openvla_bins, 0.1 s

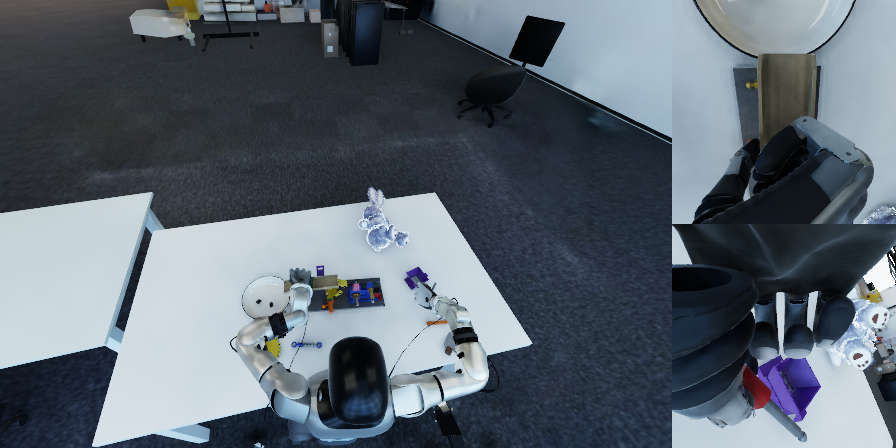R 333 265 1018, 52 23 83, 81 18 -56, 16, tips 7 -82 133, 7 -110 131, 13 -77 86, 27 -80 86, 39 -82 70. L -112 214 988, 4 52 85, -7 -85 52, 42, tips 6 66 136, 2 121 135, 10 78 86, 25 81 82, 38 84 71. Camera 1011, 2 -66 -75

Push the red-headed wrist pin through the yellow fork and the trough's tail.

111 130 116 124 119 114 0 128 128 128 128 128 128 128 128 128 128 128 128 128 128 128 126 131 131 128 128 128 0 128 128 128 128 128 128 128 128 128 128 128 128 128 128 128
